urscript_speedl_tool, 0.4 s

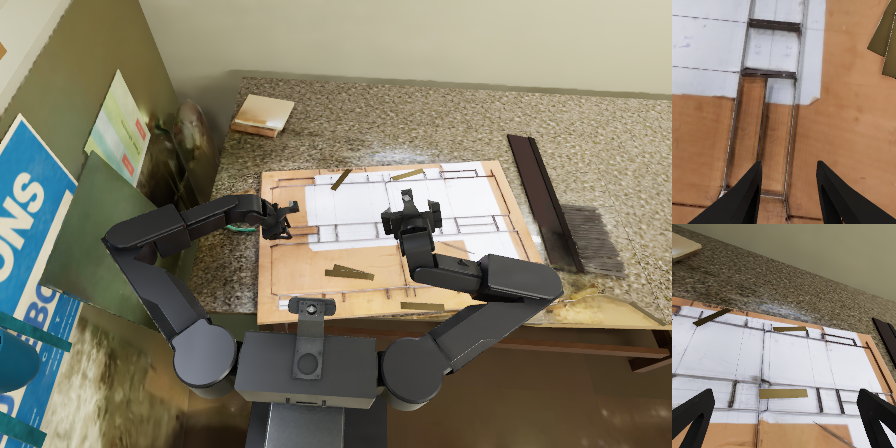R 212 795 596, 6 38 92, 96 -28 5, 100. L -128 996 643, 53 84 10, 19 0 -98, 38. Camera 1088, 2 83 56, 100 -2 0

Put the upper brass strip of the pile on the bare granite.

speedl(in_tool([0.000, 0.000, 0.000, 0.00, 0.00, 0.00]), a=5) # right
rq_move(2) # right
speedl(in_tool([0.068, 0.087, 0.042, -0.09, -0.11, 0.17]), a=5) # left
rq_move(160) # left
